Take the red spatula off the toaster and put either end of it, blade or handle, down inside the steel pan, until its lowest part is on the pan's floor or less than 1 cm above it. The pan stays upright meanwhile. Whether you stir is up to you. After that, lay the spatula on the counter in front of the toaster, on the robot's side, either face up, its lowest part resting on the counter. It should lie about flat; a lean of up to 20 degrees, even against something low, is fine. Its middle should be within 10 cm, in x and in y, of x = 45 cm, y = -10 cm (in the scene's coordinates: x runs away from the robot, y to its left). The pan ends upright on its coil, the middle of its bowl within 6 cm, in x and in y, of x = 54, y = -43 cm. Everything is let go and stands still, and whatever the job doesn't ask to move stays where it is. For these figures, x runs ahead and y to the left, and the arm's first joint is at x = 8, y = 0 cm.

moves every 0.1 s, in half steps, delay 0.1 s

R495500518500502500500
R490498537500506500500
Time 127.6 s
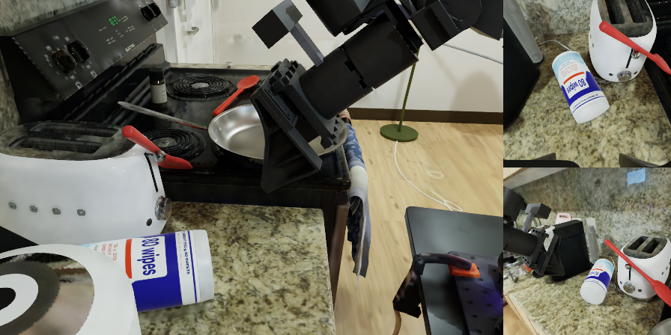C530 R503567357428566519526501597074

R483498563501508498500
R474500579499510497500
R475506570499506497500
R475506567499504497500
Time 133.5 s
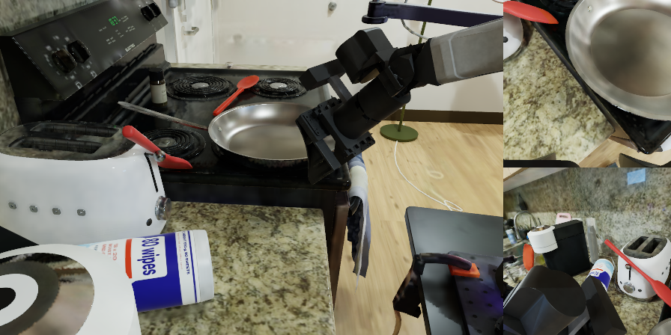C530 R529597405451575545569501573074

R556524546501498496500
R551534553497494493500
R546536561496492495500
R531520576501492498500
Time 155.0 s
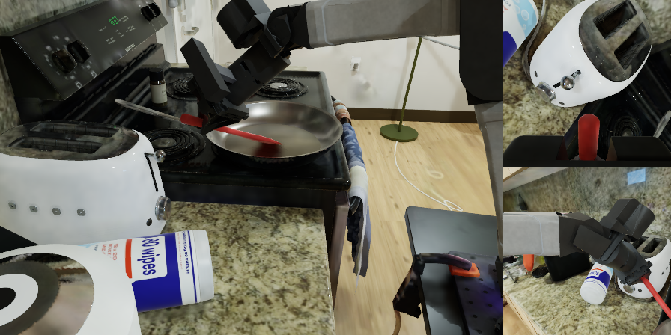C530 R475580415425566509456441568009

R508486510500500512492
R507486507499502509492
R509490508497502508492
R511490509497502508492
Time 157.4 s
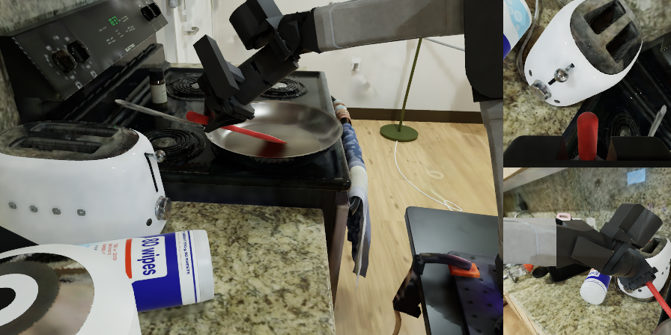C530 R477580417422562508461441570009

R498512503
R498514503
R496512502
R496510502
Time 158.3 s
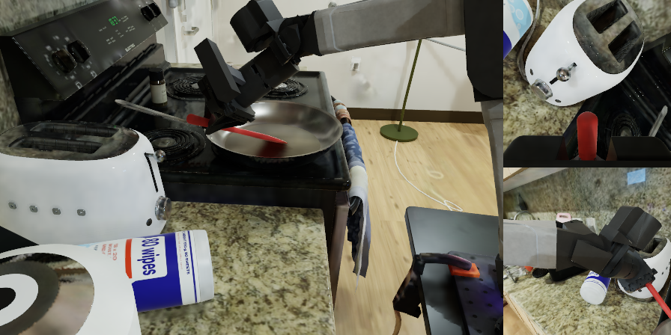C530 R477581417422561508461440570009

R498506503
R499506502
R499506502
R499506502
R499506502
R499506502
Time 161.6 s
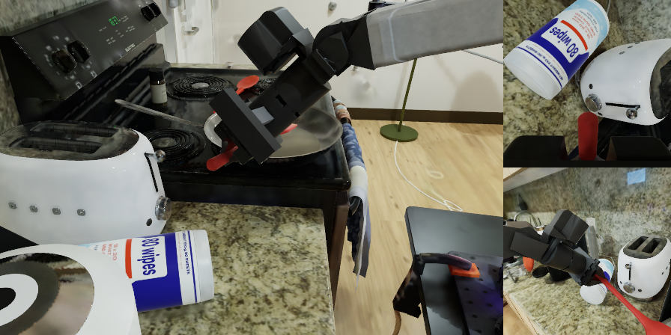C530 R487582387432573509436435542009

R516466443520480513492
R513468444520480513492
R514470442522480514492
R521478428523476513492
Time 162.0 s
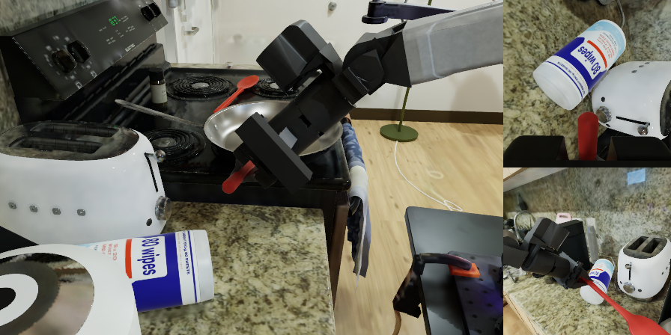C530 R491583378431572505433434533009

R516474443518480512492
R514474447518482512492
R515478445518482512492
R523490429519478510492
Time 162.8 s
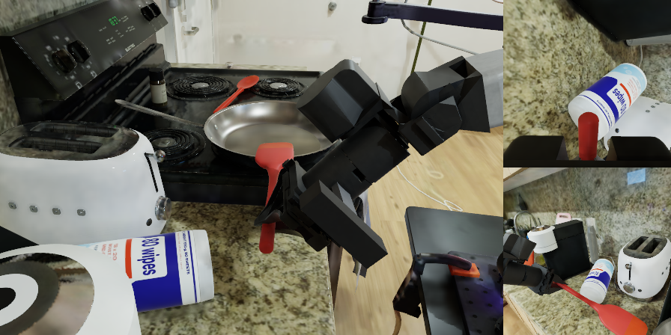C530 R499589356431573497428432511009

R510510459513486506492
R503518481511492505492
R495528497508496506492
R494550498507496500492
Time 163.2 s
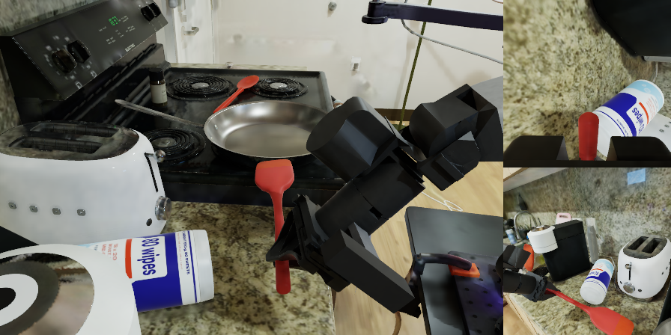C530 R503597349435576495424435504009

R493542496506496499492
R489542498506496499492
R483538501505496503492
R482536502504496505492
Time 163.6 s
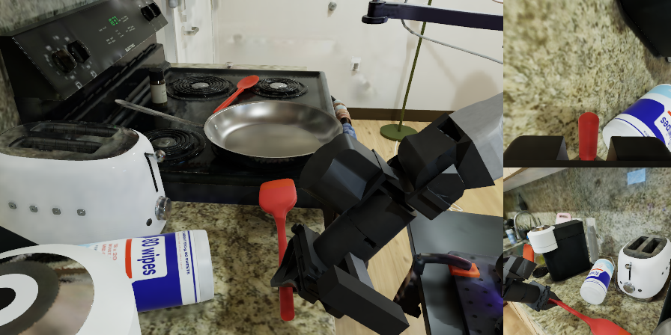C530 R505607348440580495420440504009

R484538502502496504492
R483526503503496507492
R479516503503496509492
R479504503503496509492
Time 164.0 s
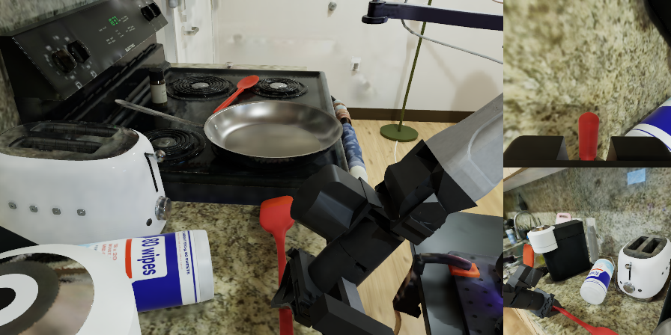C530 R505617348445583495417445504009

R480500501503496509492
R482498502503496509492
R484502502502496508492
R487502501503496507492
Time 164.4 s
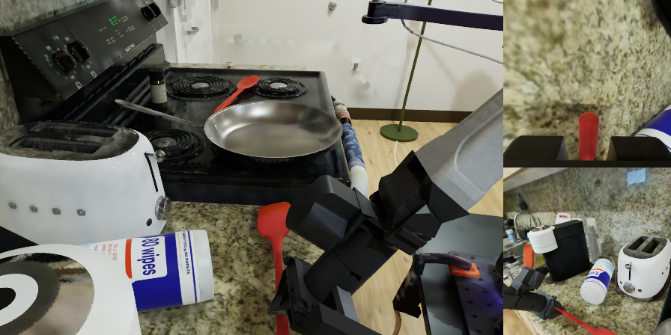C530 R504621348445583495417445504009

R489502502503496507492
R486502503502496508492
R486498503502496508492
R486494503502496508492
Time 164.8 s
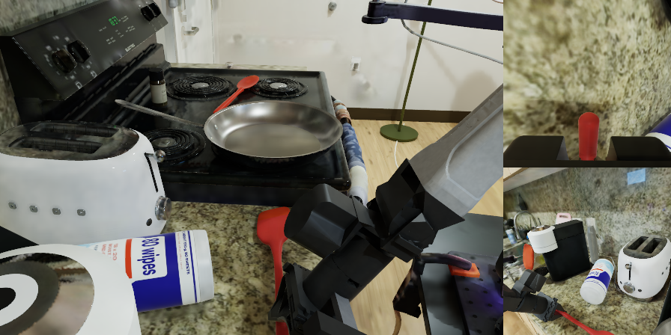C530 R504623348446584494416446504009

R488490504502496508492
R488486504502496508492
R491488503502496508492
R491488503503496507492
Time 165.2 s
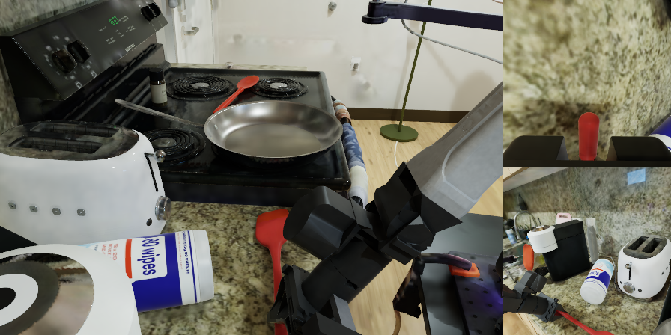C530 R504624348445584494416445504009

R492488502503496507492
R492488502501498506492
R492488502
R494490501
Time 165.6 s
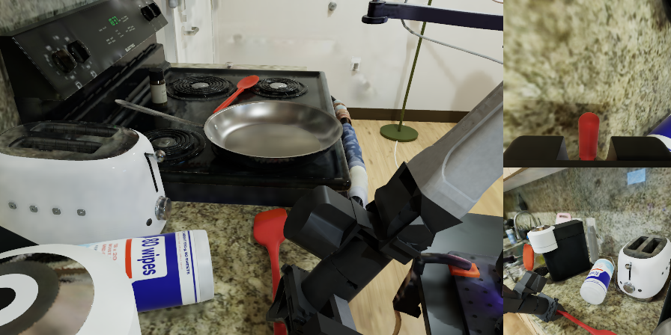C530 R503624349445583494417445502009

R494492501
R496492499
R496492499
R497494501
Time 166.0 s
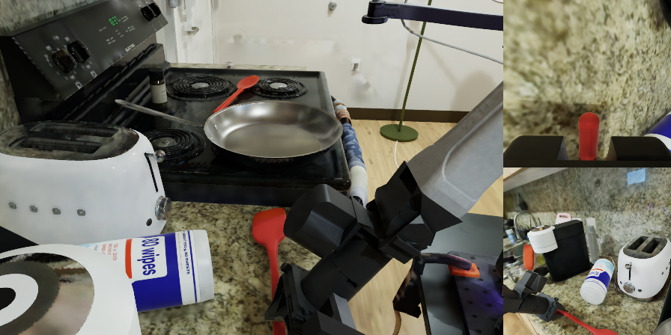C530 R503623349444582494417444502009

hold
hold
R500506500502500501492
R500512500504500501492
R500516500
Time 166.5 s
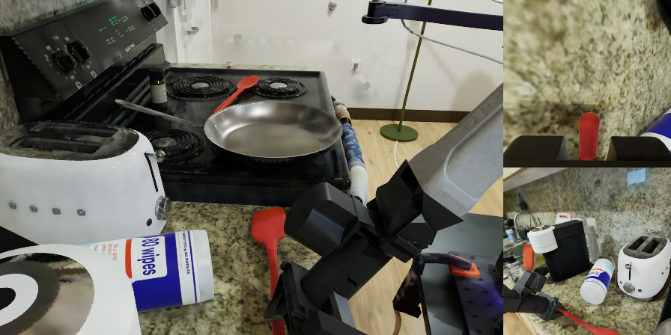C530 R502623349443582494418443502009

R503524499506500499492
R506528502505500496492
R508530503506500494492
R507528500506500494492
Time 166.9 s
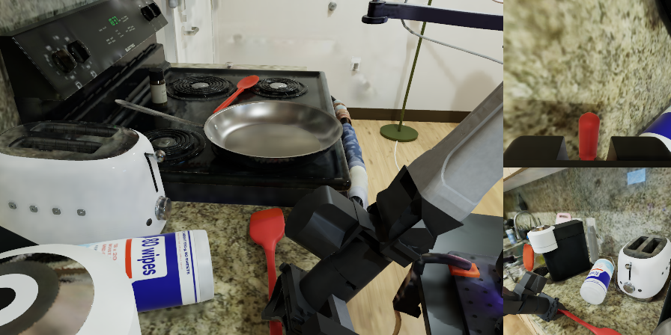C530 R502624349441581494419441502009

R506524499505500496492
R507524500505500496492
R508522498
R508522498503500495492
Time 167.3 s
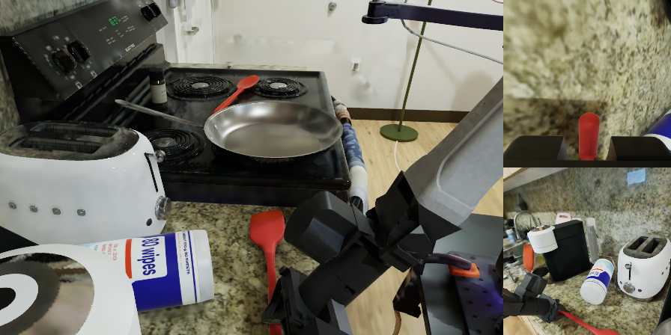C530 R502625349441581495419441501009

R507522497503500495492
R507524497503500495492
R509526497502500494492
R512526496502498494492
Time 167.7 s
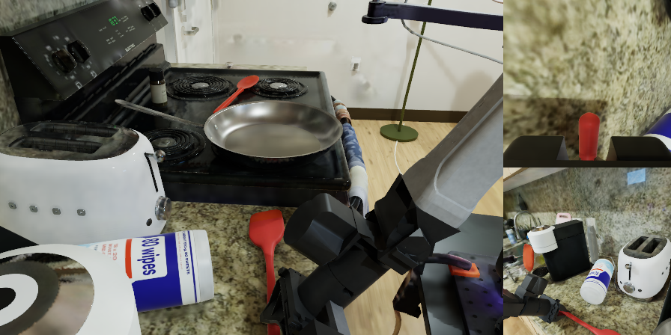C530 R501626350440580496420440501009

R512528496503498492492
R515530495501498491492
R515532495501500491492
R500500500500500500492
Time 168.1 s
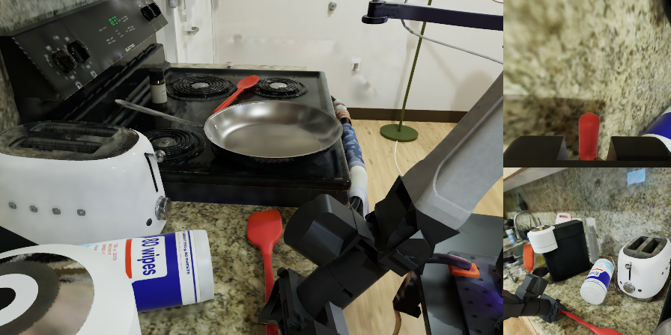C530 R501626350439579496421439501009

hold
hold
hold
R502500497501500498540
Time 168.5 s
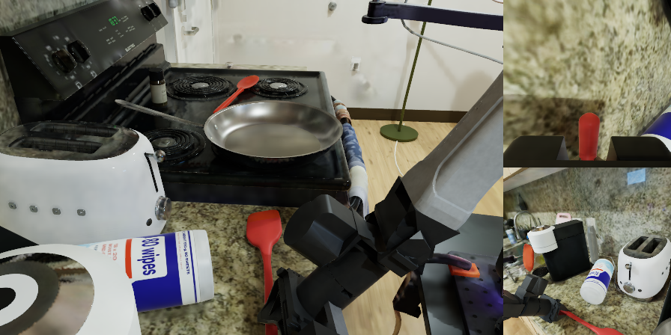C530 R500626350439579496421439501009

R503498499501500498540
R507494500501500498540
R517502499498502492539
R534502499497502486521
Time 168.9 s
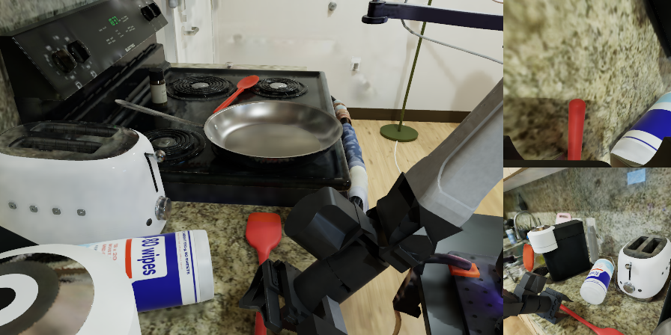C530 R498621350434575497425434499057

R543496500497502486512
R563482496497502483500
R568460492495502485500
R574442489495502485500
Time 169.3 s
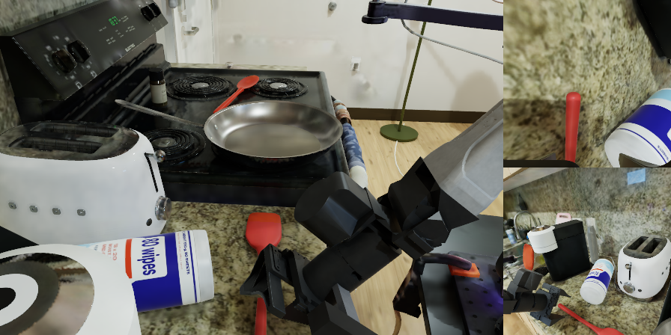C530 R501615350434575497425434498074

R579438490497502483500
R570450491496504481500
R560462492497504479500
R550488493495504478500
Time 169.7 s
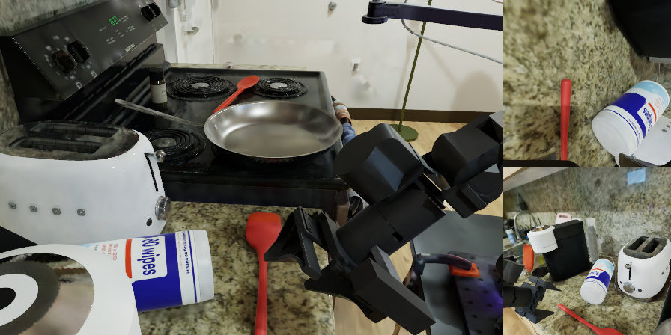C530 R508600349432573497427432499074

R542504491495502478500
R532514495496502481500
R522514495497502486500
R512510496497502491500
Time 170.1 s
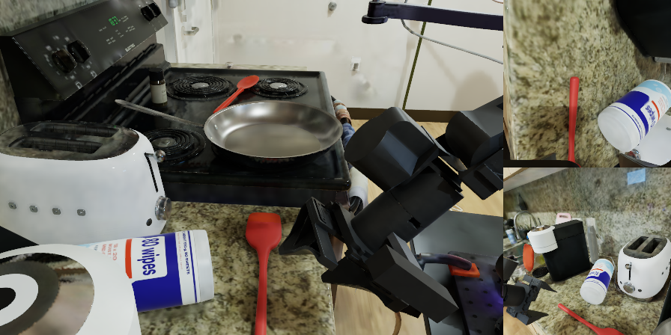C530 R513598348437577497423436499074

R508506496497502493500
R505504496496502495500
R505504496
R502502497
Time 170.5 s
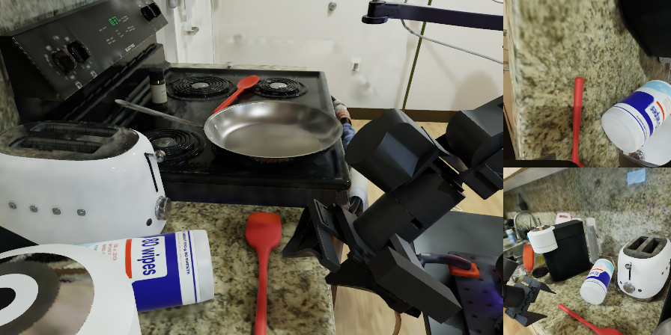C530 R514599348438578496422438499074

hold
hold
hold
R500504500
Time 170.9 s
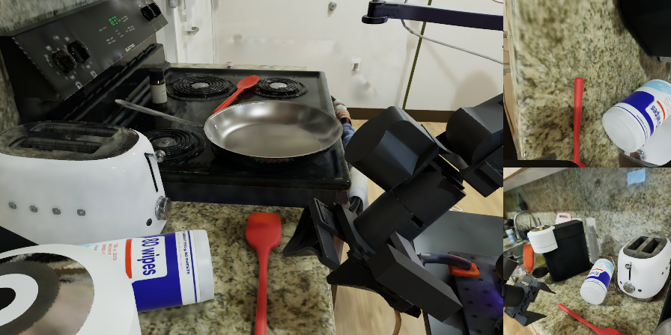C530 R514598348438579496421438501074

hold
hold
hold
hold
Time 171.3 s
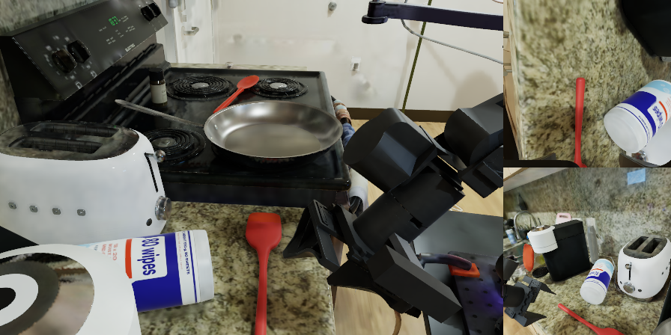C530 R514599348439579496421439501074

hold
hold
hold
hold
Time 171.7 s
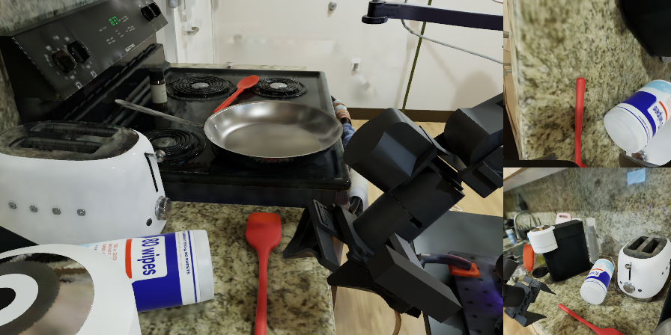C530 R514599348439579496421439501074

hold
hold
hold
hold
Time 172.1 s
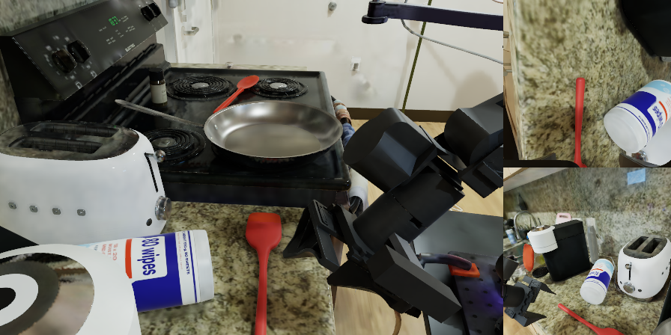C530 R514599348439579496421439501074

hold
hold
hold
hold
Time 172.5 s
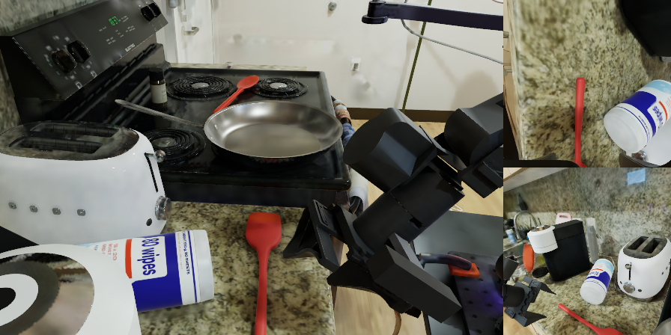C530 R514599348439579496421439501074

done
